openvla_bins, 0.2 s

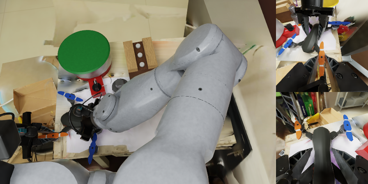R -196 106 913, -55 19 81, 28 -87 40, 56. L -293 147 874, 60 14 79, 13 95 -27, 18. Camera 876, -7 -43 -90

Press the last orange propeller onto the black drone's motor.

129 128 129 128 129 128 125 128 129 131 128 126 128 14
